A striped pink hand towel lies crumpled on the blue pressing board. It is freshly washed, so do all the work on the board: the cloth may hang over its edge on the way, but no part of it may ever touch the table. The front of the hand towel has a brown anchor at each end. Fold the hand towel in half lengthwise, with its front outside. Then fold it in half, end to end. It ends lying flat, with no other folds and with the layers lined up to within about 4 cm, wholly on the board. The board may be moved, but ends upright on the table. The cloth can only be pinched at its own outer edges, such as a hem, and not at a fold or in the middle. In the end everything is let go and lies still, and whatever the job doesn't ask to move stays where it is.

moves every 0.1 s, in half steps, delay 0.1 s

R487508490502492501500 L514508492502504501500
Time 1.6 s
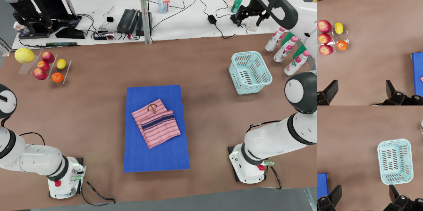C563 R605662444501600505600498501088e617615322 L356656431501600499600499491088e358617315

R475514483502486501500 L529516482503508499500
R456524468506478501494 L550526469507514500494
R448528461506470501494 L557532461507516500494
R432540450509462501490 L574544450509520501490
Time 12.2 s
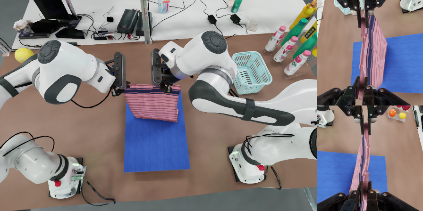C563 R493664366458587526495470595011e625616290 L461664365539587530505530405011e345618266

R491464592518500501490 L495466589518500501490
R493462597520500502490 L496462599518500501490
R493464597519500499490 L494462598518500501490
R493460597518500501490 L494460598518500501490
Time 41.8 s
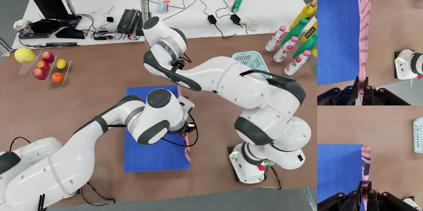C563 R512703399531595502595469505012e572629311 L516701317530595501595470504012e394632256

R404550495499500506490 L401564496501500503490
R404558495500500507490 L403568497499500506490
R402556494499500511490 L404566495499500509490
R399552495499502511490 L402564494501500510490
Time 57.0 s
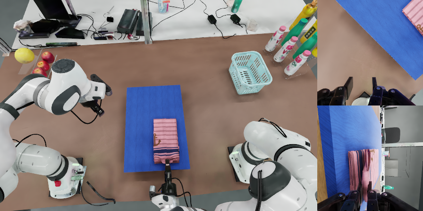C563 R504753298498525597499403525012e584648252 L419703347499600500574500433040e359629243

R498498499
hold
hold
hold
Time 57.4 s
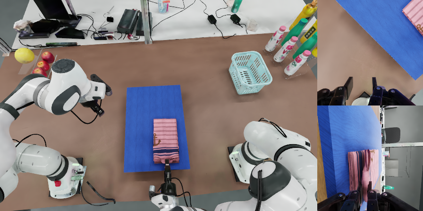C563 R503753298498526597499403526012e583648252 L419703347499600500574500433040e359629243

hold
hold
hold
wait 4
R500498500500500500514
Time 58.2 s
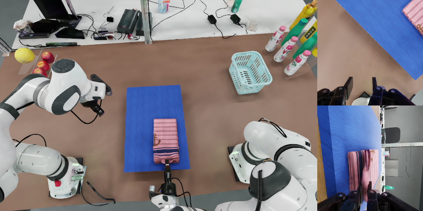C563 R503753298498526597499403526012e584647252 L419703347499600500574500433040e359629243

R499498497500500500510
R500498496500500500528
R500498496500500500520
R501492491500500500515
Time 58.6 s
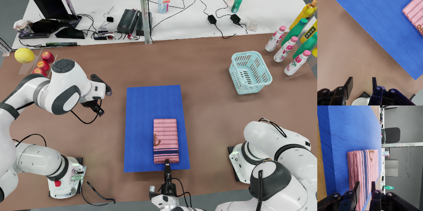C563 R503752298498525597499403525033e584647253 L419703347499600500574500433040e359629243

R498484487500502500507
R499468478e519492495
R500458472e523488497
R504440470487500499500
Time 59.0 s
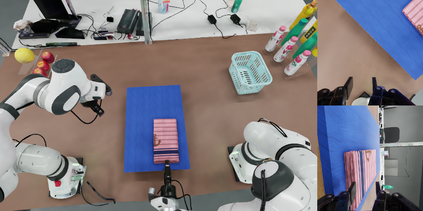C563 R503748295499525597500403525040e586645254 L419703347499600500574500433040e359629243

R504428472473500498500
R500418484464500498500
R500424488464500498500
R501444487472498500500
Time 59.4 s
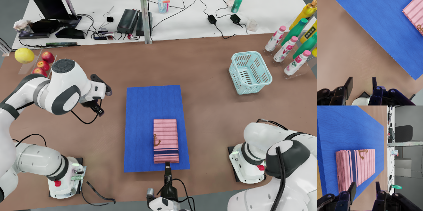C563 R503731289499547589499411546040e592631267 L419703347499600500574500433040e359629243

R502454488478500501500
R502470492487500499500e517478531
R500478496491500499500
R500492496
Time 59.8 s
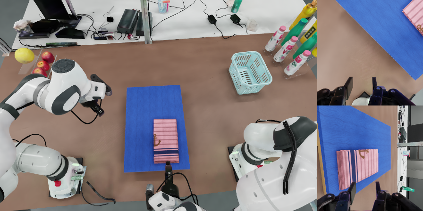C563 R503723287499557582499418557040e596623277 L419703347499600500574500433040e359629243

hold
hold
hold
hold
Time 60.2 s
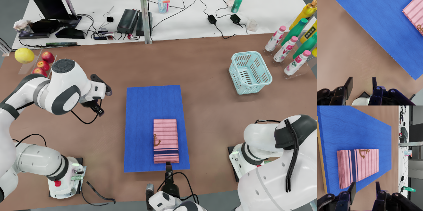C563 R504723287499557582499418557040e597623278 L419703347499600500574500433040e359629243

hold
hold
hold
hold
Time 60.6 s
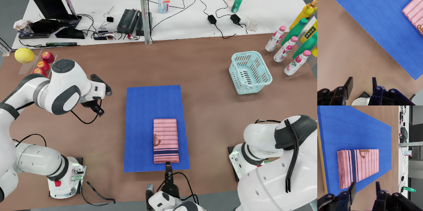C563 R503723287499557582499418557040e596623277 L419703347499600500574500433040e359629243

hold
hold
hold
hold
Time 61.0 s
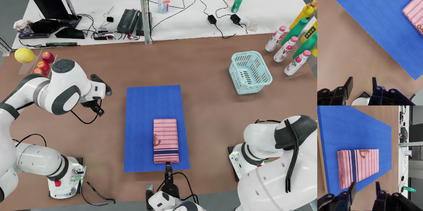C563 R503723287499557582499418557040e596623277 L419703347499600500574500433040e359629243

hold
hold
hold
hold
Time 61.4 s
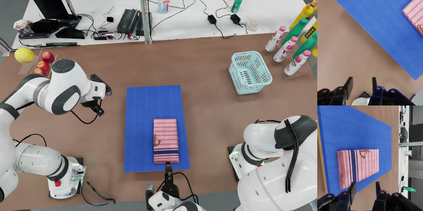C563 R503723287499557582499418557040e596623277 L419703347499600500574500433040e359629243

done
